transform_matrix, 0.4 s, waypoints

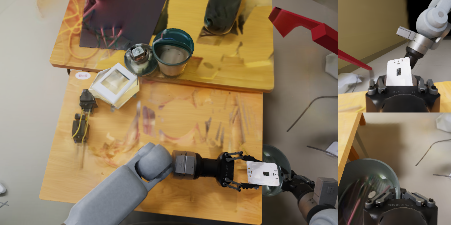R 419 -382 -87, 57 0 -82, -9 -99 -6, 10. L 392 -260 41, -8 -98 -18, -98 11 -14, 61. Camera 299 0 850, 32 -2 -95, 0 -100 2
right matrix: 0.817 -0.085 0.571 0.419 -0.102 -0.995 -0.003 -0.382 0.568 -0.056 -0.821 -0.087; gripper: 0.010
left matrix: -0.154 -0.985 -0.082 0.392 -0.168 0.108 -0.980 -0.260 0.974 -0.137 -0.182 0.041; gripper: 0.061

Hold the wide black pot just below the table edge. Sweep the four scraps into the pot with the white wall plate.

right matrix: 0.816 -0.085 0.572 0.419 -0.102 -0.995 -0.003 -0.381 0.569 -0.056 -0.820 -0.087; gripper: 0.000
left matrix: -0.156 -0.984 -0.084 0.398 -0.163 0.109 -0.981 -0.296 0.974 -0.139 -0.177 0.044; gripper: 0.041
